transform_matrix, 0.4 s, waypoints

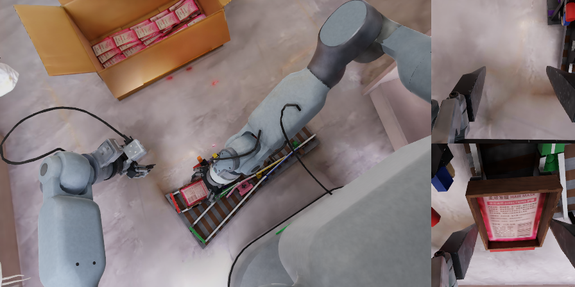R 267 194 84, 5 50 -87, -99 11 1, 72. L 421 264 179, 5 -48 -88, -100 -6 -2, 60. Camera 151 199 1089, 21 -14 -97, -55 -84 0
right matrix: -0.094 -0.994 0.047 0.267 -0.861 0.105 0.497 0.194 -0.499 0.006 -0.866 0.084; gripper: 0.072
left matrix: 0.046 -0.998 0.050 0.421 -0.874 -0.065 -0.481 0.264 0.483 -0.021 -0.875 0.179; gripper: 0.060

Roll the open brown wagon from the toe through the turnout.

right matrix: -0.095 -0.994 0.048 0.268 -0.861 0.106 0.498 0.207 -0.500 0.005 -0.866 0.084; gripper: 0.031
left matrix: 0.046 -0.998 0.049 0.421 -0.874 -0.064 -0.481 0.264 0.483 -0.021 -0.875 0.180
